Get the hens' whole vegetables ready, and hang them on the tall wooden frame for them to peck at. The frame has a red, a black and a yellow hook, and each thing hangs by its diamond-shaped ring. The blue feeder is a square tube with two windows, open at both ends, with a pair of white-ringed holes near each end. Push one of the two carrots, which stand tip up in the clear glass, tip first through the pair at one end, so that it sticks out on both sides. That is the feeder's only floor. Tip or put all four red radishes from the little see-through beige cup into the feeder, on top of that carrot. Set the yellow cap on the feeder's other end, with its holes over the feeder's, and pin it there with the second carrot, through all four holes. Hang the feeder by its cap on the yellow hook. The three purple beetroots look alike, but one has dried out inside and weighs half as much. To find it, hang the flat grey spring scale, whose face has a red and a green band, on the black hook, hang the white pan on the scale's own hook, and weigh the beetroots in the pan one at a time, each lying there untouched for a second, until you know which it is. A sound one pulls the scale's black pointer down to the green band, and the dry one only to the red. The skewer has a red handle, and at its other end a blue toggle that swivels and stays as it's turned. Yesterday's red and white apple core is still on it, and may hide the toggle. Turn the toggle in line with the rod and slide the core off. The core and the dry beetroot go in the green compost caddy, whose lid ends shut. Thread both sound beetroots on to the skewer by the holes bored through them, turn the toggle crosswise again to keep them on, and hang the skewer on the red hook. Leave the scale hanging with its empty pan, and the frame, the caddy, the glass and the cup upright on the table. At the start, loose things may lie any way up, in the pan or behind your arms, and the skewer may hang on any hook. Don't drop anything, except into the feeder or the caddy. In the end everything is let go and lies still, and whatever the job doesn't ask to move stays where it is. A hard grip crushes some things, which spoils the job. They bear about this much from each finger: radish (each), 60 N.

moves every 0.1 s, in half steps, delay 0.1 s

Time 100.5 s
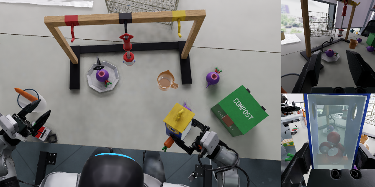C576 R525697278421503561561509579060e555686206 L427688292567496574574491433041e416689217

R479506530510510503490 L437538509500472500500
R475510535512514503490 L435540509500472500500
R470508541517514504490 L435540509502472498500
R468508543517516504490 L437540509502474498500
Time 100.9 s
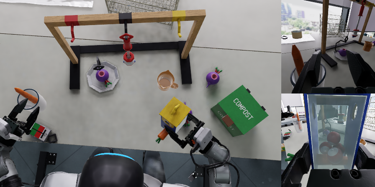C576 R522698283425497566565506575060e553691208 L417692295554492584583491445041e418692218

R479510526508510501490 L458530502498484500500
R482510518506506499490 L466528500496488500500
R484506520508506501490 L470524499498488500500
R482504522510506501490 L470522501500488500500
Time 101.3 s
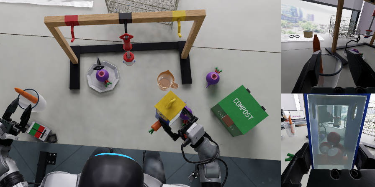C576 R518699290431490572572503570060e548697211 L408697297542488590590489457041e419695222

R484504516508504501490 L472520499498490502500
R485504512506502499490 L476518498496492502500
R487502509506502499490 L483516496496494502500
R487500509 L486512497498494504500
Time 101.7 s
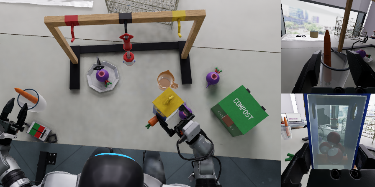C576 R517700293434486574574502567060e546700214 L404700298536486592592488463041e420696225

R487500509506502499490 L486512497498494504500
R485500510506502499490 L484514498496494502500
R487500507506502499490 L486514497
R488498505 L491510495
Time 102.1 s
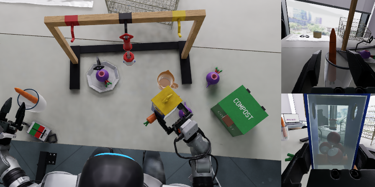C576 R516700295436485575576501565060e544701215 L401701299532485594593488466041e420697226

R490498501 L497506494
R490496501 L499502494
R490496499 L499504494
R490496499 L499504494
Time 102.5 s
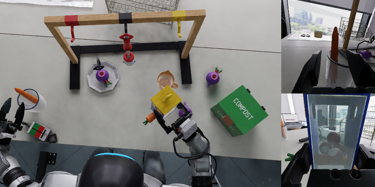C576 R515701295436484575576501565060e544702215 L400701299531485594594488467041e420697227

R492496499 L502504496
R494496501 L502504498
R498496500
hold
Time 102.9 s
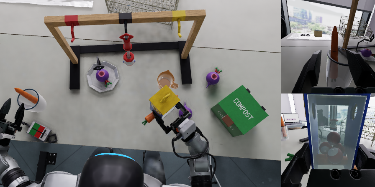C576 R514700295436484575576500565060e544702215 L400702298532487594594489467041e420697226

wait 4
L500498504
L503498508
L506498516
L510498521
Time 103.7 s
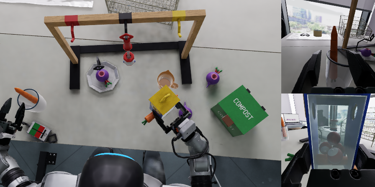C576 R514700295436484575576500565060e544702216 L401702299532487594594489466041e419696226

L513496529500500498500
L513496529
L511496525
L508496517
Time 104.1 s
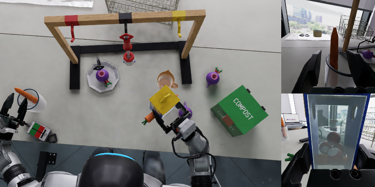C576 R514700295436484575576499565060e544702216 L403701303532488594594489467041e419697228

L508498515
L508496515
L508496517502500498500
L508496515
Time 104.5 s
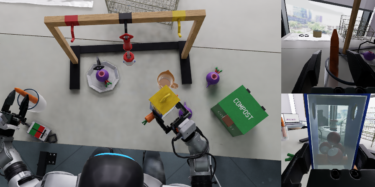C576 R514700295436484575576499565060e544702216 L404701306532488594594489467041e419697229

L507496513
L507498511
L505498510
L503498506
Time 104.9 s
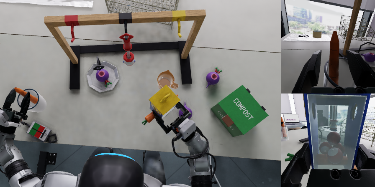C576 R514700295436483575576499565060e544702216 L405700307532487594594489467041e420697230

L502498504
hold
L502500504500500498460
L502500504500500498460
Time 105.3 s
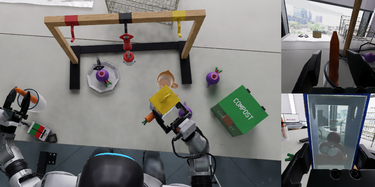C576 R515700295436483575576499565060e544702216 L405700308532487594594489467034e420697231

L502500502500500498474
L500502500498500498485
L500502500498500498485
L500502500500500498485
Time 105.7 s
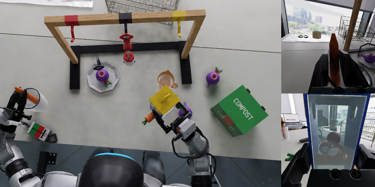C576 R515700295436483575576499565060e544702216 L405700308532487594593488467016e420697231

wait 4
L498492500
L498482500
L500454500
L498428500
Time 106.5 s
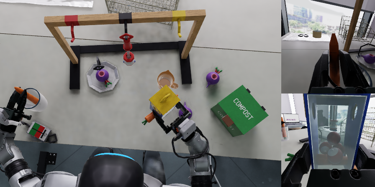C576 R515700295436483575576499565060e544702216 L405700308531488594594486467015e419697230

L500400504
L500388504
L509392505506502501490
L515400505506504501490
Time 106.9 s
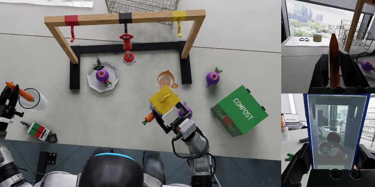C576 R515700295436483575576499565060e544702216 L404686309531489594594487468015e415692227

L531420507507506505490
L545434509507508507490
L565454509503512514490
L577468510502514518490
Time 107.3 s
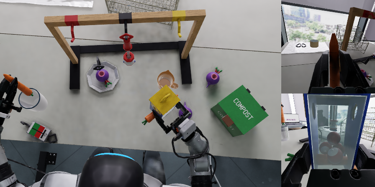C576 R515700295436483575576499565060e544702216 L410674310535489593593490464015e412688227

L561480506501510514490
L563496506500512516490
L571504503496512521490
L573508503494514523490
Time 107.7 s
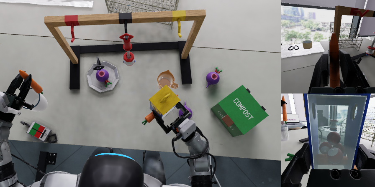C576 R515700295436483575576499565060e544702216 L422673312543494590590496457015e411686227

L570518499493514525490
L568530497489514527490
L560530496491512525490
L558538494487512526490
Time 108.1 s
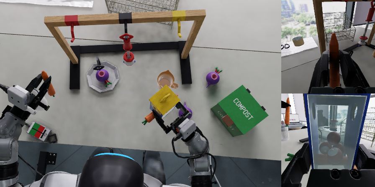C576 R515700295436483575576499565060e544702216 L434677312551507586586505449015e410684228

L556546492485512528490
L545538491488510523490
L541540490487510526490
L545546489483510528490
